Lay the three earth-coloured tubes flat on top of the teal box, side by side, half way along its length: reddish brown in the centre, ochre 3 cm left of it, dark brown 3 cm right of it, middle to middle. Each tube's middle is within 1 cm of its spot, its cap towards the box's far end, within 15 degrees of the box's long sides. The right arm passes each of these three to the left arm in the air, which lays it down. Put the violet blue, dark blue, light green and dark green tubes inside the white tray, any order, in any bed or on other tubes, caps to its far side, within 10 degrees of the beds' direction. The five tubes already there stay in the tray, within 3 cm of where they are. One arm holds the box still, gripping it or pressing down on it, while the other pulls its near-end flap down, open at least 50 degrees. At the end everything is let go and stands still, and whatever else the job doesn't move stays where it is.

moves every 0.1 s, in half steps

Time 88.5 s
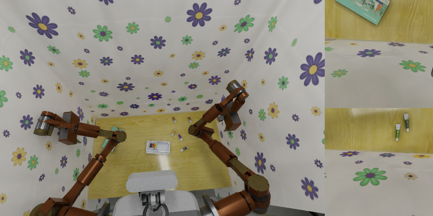C563 R591731338499600492491507599084e547726325 L377728320502600501511500401084e441707311

R491500505500492503500e493496498
R470500517495470509500e474482493
R437500527491442520500e452464485
R408498533490420529500e436450477
R384494532491408533500e426440469
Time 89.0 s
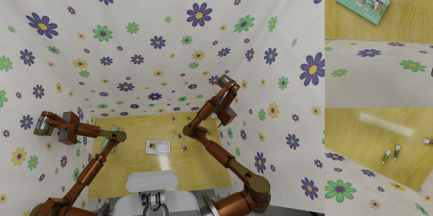C563 R575731344489598482442508581084e537719322 L377728320502600501511501401084e441707311

R369492526492402538500e423436462
R366490516495404538500e429434460
R376488505498414535500e439442459
R401488498497434528500e455454467
R441492497498462517500e474472480
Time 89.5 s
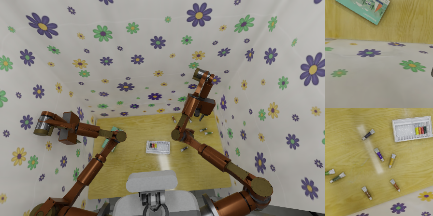C563 R543728346480591464403486518084e521705312 L377729320502600501511500401084e441707311

R479496499501486507500e491490492
hold
hold
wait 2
L501504507498502501500e499506498
L501514530498508504500e496526495
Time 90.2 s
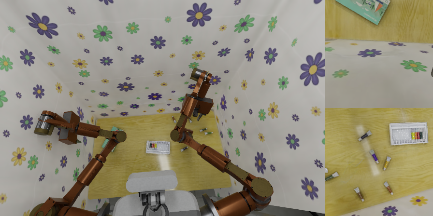C563 R542728346480591463402484514084e519704311 L377729322502600500509500400084e440709311

L506528555498516507500e492548491
L517548571495524509500e490568485
L532570577491530508500e488584476
L548594572486534501500e483590470
L562614561485536497500e481592464
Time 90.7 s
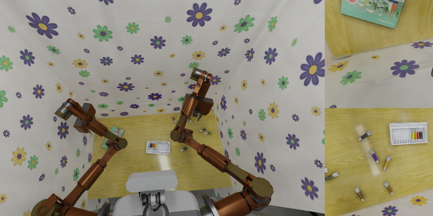C563 R542728346479591463402484514084e519704311 L387747341497600493483493402084e437728305

L571624540482532494500e482590458
L575624517478528489500e482580458
L568614499478524489500e484568461
L552590489482518491500e488550469
L531554488489510493500e492530481
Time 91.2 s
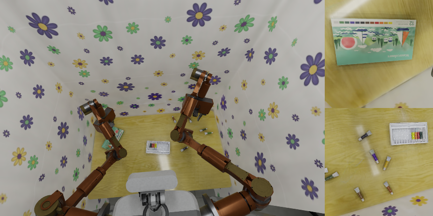C563 R542728346479591463402484514084e519704311 L404775344502597476461479410084e434746296

L511520494e497512493
hold
hold
hold
hold
R500500500500500500460 L500500500500500500460
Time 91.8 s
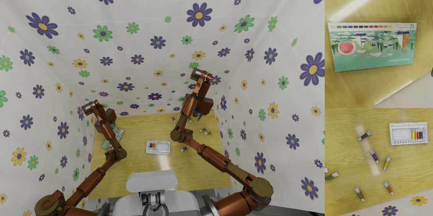C563 R542728346479591463402484514073e520704311 L404777344503597476460479411073e433747295

R500500500500500500460 L500500500500500500460
R500500500500500500468 L500500500500500500468
R500500500500500500483 L500500500500500500483
R500500500500500500494 L500500500500500500495
hold
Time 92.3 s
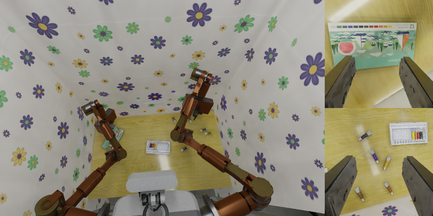C563 R542728346479591463402484514033e520704311 L404777344503597476460479411032e433747295

hold
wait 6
R503516507503498497500e503512500
R515556529512494496500e509542498
R527606553523490494500e518580493
R538648569531484490500e527614483
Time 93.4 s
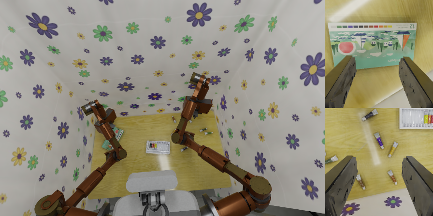C563 R546744355485596476401486506032e523716309 L404777344503597476460479411032e433747295

R546672576535478490500e539634471
R547680575540476489500e549646455
R540676568541474490500e555648438
R530664553538470493500e559638427
R518644535535472495500e557620421
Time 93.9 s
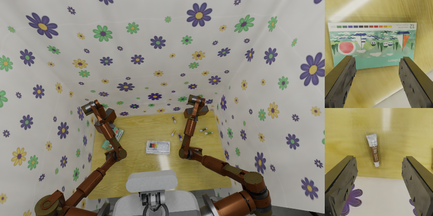C563 R555789374494599511403496477032e535751296 L404777344503597476460479411032e433747295

R508618519529476497500e551598423
R501586507520482499500e542570438
R500550500510490500500e525540461
R500520497e510514487
hold
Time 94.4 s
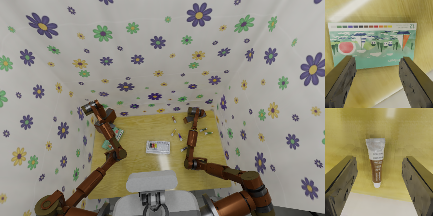C563 R555805376492597523406501466032e543766284 L404777344503597476460479411032e433747295

hold
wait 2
R501516504e503504497
R502546512e512510496
R502550512500498500500e515512496
R501526504e507506497
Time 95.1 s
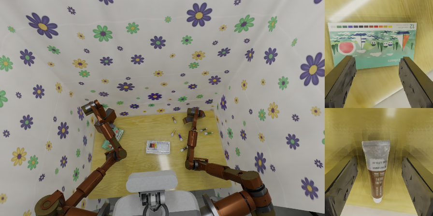C563 R555812378492597523406501465032e545767283 L404777344503597476460479411032e433747295

R501506502
hold
hold
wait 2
R500500500500500500476
R500500500500500500476
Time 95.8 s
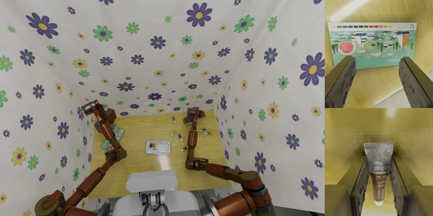C563 R555812378492597523406501465013e545767283 L404777344503597476460479411032e433747295

R500500500500500500494
hold
hold
hold
R500488497500500500504
R500476497
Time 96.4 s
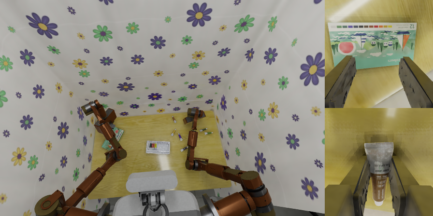C563 R556811378492597523406501465012e545767284 L404777344503597476460479411032e433747295

R500472497
R500472497e477482506
R500472497e474480506
R499472496
R500476497
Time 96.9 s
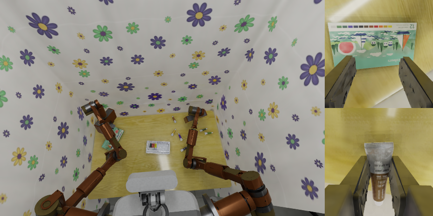C563 R556803377492597523406501465012e542764285 L404777344503597476460479411032e433747295

R500488500
hold
hold
hold
R489498499e499500498
R456494500501496502500e497502493
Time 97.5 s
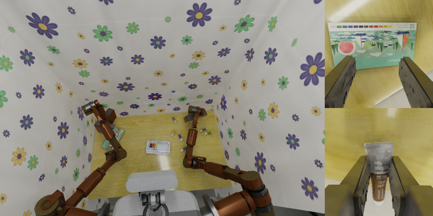C563 R554802377492597524406501465012e541763285 L404777344503597476460479411032e433747295

R415490497501492502500e493502485
R380486489501490502500e491502479
R353486477503488500500e491504473
R339486460503488500500e492504471
R335488443503486500500e490504469
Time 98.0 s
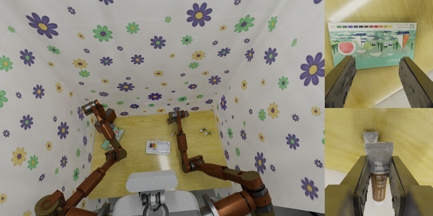C563 R522798373489596525409501458012e539764280 L404777344503597476460479411032e433747295

R340490429502486499500e492504471
R354494418502488499500e494504474
R374498414503488497500e497506474
R400502421503490497500e498504478
R430502438502492499500e499504483
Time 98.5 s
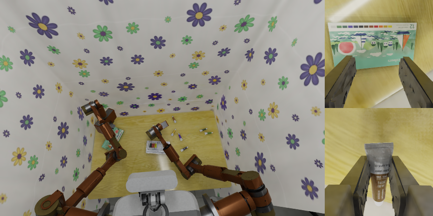C563 R483796350487596526415503447012e538765272 L404777344503597476460479411032e433747295

R460502463e500502490
R486500486e500502497
hold
hold
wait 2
L512504508500504500500e504498499
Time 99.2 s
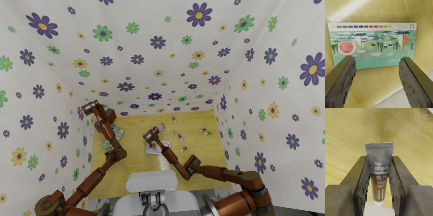C563 R479796346487596526416503446012e537765271 L405777344503597475460478411032e434747295

L545514528502516496500e513492500
L592526547503530487500e522484498
L635534556503540482500e530478499
L668536549504544476500e534474498
L691534533501542473500e536472497
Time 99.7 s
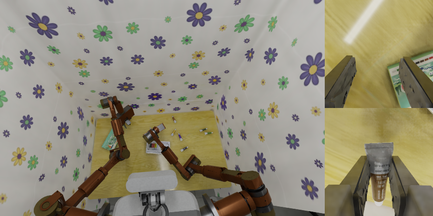C563 R479796346487596526416503446012e537765271 L438785356510597476431489428032e440742294

L697528511500540472500e535472495
L679520492499534473500e531476493
L641514481496524480500e523482494
L584506483498516488500e515490496
L531500493499506496500e506496498
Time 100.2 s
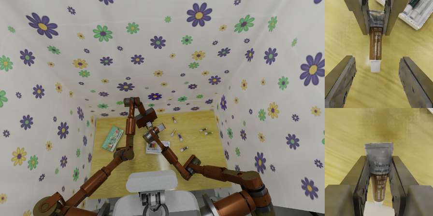C563 R479796346487596526416503446012e537765271 L475790353522593470415503447032e446737293

L506500501
hold
hold
hold
L502514499e501508494
L505542493e497516490
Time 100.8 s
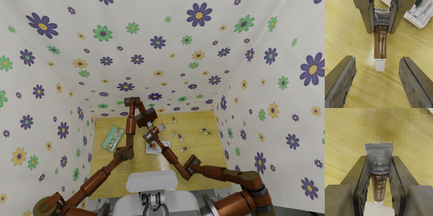C563 R479796346487596526416503446012e537765271 L475791354522593471415504447032e446737293

L506546495e498518488
L503524495e499510493
hold
hold
hold
hold
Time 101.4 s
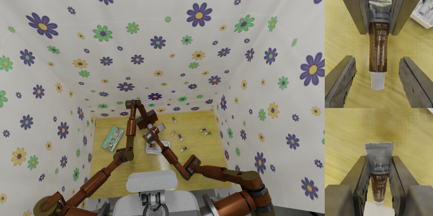C563 R479796346487596526416503446012e537765271 L476797353522593470415503447032e446740292

L500500500500500500476
L500500500500500500476
L500500500500500500495
hold
hold
hold
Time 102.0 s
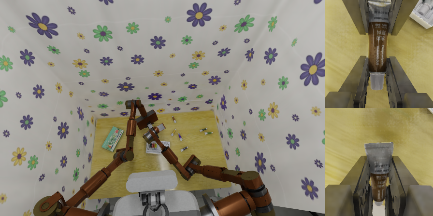C563 R479796346487596526416503446012e537765271 L476797353522593470415503447011e446740292

R500500500500500500520 L500500500500500500505
R500500500500500500520
R500500500500500500505
hold
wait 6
R503486497e500500503
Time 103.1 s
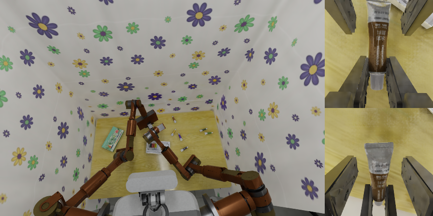C563 R480796346487596526416503447032e537765272 L476797353522593470415503447011e446740292

R505462491e498496507
R504458489502500499500e497494505
R502480496e498498501
R500496500
hold
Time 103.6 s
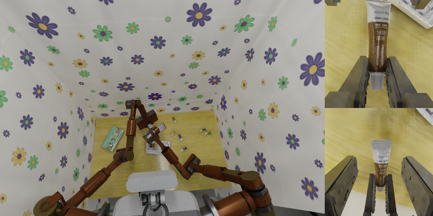C563 R481791344488596526416504447032e537764272 L476797353522593470415503447011e445740292

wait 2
L496500501500502500500e499502498
L480504501503506500500e493508501
L460506501503512500500e484516500
L443508502503518503500e478518505
L429510501503522503500e471524505
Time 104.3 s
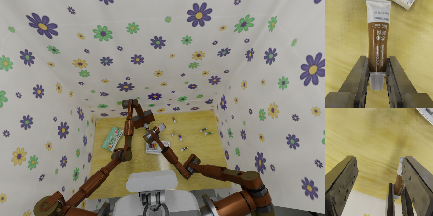C563 R481791344488596526416504447032e537764272 L468797354518594471411504455011e443742293

L416510498503526503500e464530503
L405510494503528503500e460532501
L400510491501532504500e456534500
L399508486499536506500e452536501
L401506482498536504500e449536497
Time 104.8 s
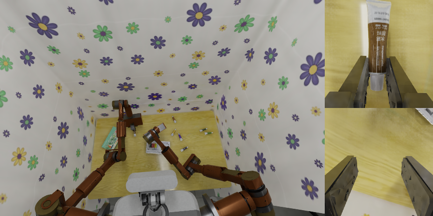C563 R481791344488596526416504447032e537764272 L440799351504595469401501488011e430751293

L403504478498536504500e449536495
L409502476495536504500e448536493
L416502473494536502500e450532492
L423500472494532502500e454530491
L435498473494530502500e457526491
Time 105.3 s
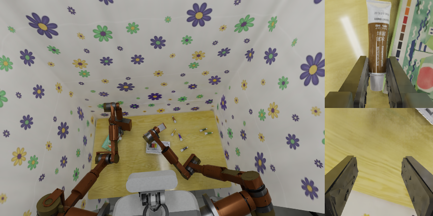C563 R481791344488596526416504447032e537764272 L418799344491593465403499523011e418760291

L444500476494526502500e461522493
L455500480494520502500e469516494
L466498484494516502500e478512495
L481498489496508501500e486506498
L495500497e494502499
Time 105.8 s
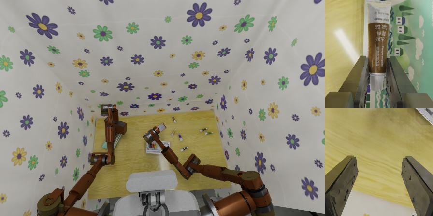C563 R481791344488596526416504447032e537764272 L409799340484591463407499537011e411764290

hold
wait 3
L499516498e499506493
L497546497e499514483
L498552494e498514481
L499526496e500508490
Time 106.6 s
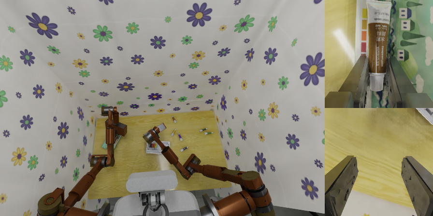C563 R481791344488596526416504447032e537764272 L408807339484591462407499537011e410766287

L499504498
hold
hold
hold
L500500500500498500514
L500500500500498500510
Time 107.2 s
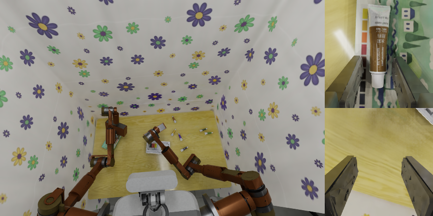C563 R481791344488596526416504447032e537764272 L408807339484591462407499537021e410766287

hold
hold
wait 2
L502490506
L505478509
L503482507
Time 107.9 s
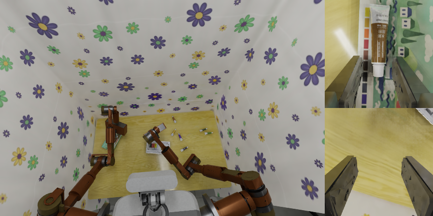C563 R481791344488596526416504447032e537764272 L409805340485591462407500536021e411765288

L501480504500500500510
L500474500500500500510
L500476500
L500488500
hold
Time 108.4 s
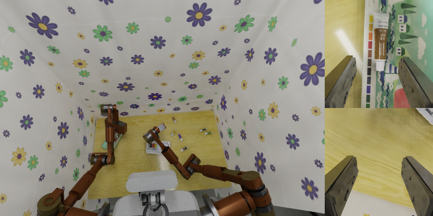C563 R481791344488596526416504447032e537764273 L409800340485591462407500536031e411763290

hold
hold
R510504510e503502500
R535514536498504501500e507504505
R566524565497508503500e510504512
R596534587497512503500e516506520
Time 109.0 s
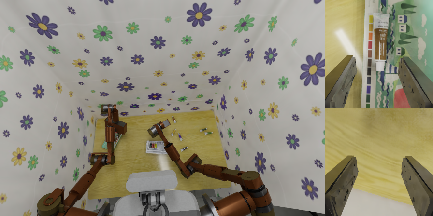C563 R491794355488596525414502450032e538765275 L409800340485591462407500536031e411763290

R619538597498514501500e519506523
R630540591498514501500e519506523
R627538575500514500500e519506523
R606530555500510500500e517506517
R566518531500506500500e510502512
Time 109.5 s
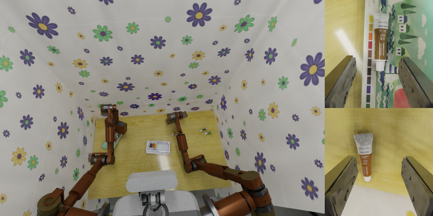C563 R522804375490596526409502459032e543766280 L409800340485591462407500536031e411763290

R524506511e505502503
hold
hold
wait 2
R498516504e500502497
R496548508e502504493
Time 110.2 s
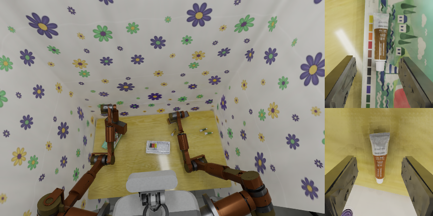C563 R523807377491596527408502460032e543767281 L409800340485591462407500536031e411763290

R496552508e501504492
R500526503e500502497
R500504500
hold
hold
hold
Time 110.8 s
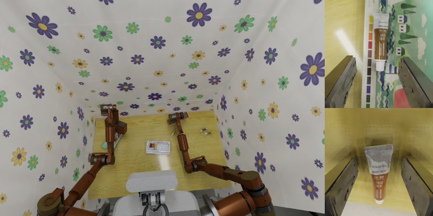C563 R523812377491596526408502460032e544767280 L409800340485591462407500536031e411763290

R500500500500500500476
R500500500500500500476
R500500500500500500495
hold
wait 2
R500488500500500500504
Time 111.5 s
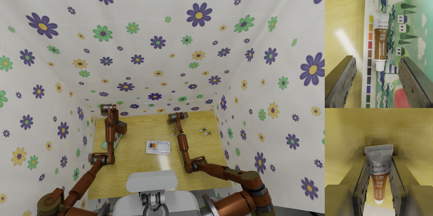C563 R523812377491596526408502460012e543767280 L409800340485591462407500536031e411763290

R500478497
R501474494
R500472497e479486499
R500472497e478486498
R499472496
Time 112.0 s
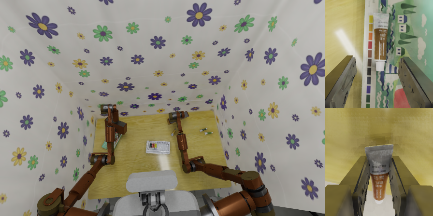C563 R523806376491596526408502460012e540765280 L409800340485591462407500536031e411763290

R500476497
R500488500
hold
hold
hold
R485498494e499500496
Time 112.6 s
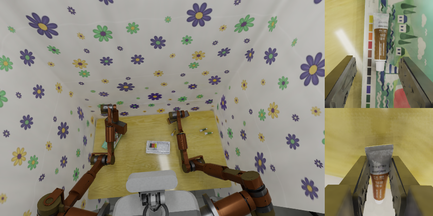C563 R523802376491596526408502460012e539764280 L409800340485591462407500536031e411763290

R447490481501498502500e497500490
R400482462503496503500e495502484
R370480441503494503500e494502479
R359482421501492502500e492502478
R363484410503492500500e492500478
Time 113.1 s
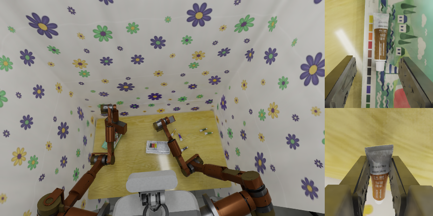C563 R493797361487595528410501457012e538764276 L409800340485591462407500536031e411763290

R384486411503494500500e495502478
R414492423e497502484
R448496452503496500500e500502490
R481498482e501502494
R497500497
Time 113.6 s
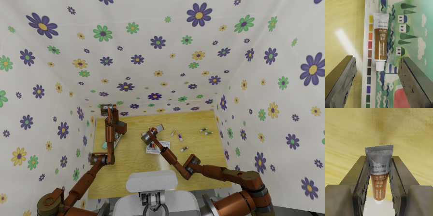C563 R476795347486595529411501453012e537765272 L409800340485591462407500536031e412763290

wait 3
L503500503e503500500
L515500509503494500500e510494502
L530498515506486501500e519490505
L545496520507480499500e529482507
L557494526507476499500e537476511
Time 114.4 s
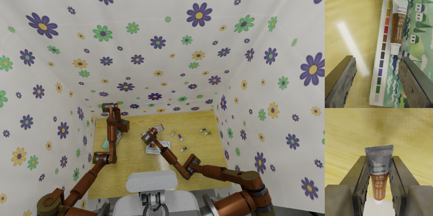C563 R476796347486595529411501454012e537765272 L416799344489593464403498524031e416760291

L568490530507472499500e543472512
L578488530509468498500e547468511
L588486529509466498500e550466508
L594484527506464498500e553462509
L597482525506464498500e553460506
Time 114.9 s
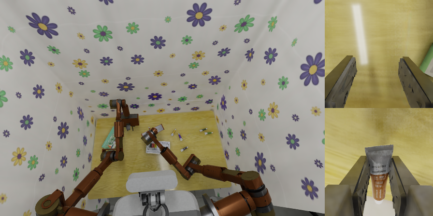C563 R476796347486595529411501454012e537765272 L438796352501595469400498490031e429751294

L600480522506466498500e552460504
L601480516503468497500e548460502
L594478511502470496500e544462503
L587478506500474497500e538466500
L578480504500478497500e534468501
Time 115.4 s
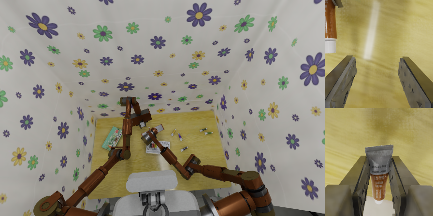C563 R476796347486595529411501454012e537765272 L463791355512596473408500461031e440742295

L564482503500482497500e529474497
L547486501499486498500e520480499
L528492500499492498500e510488500
L511498501e504496499
hold
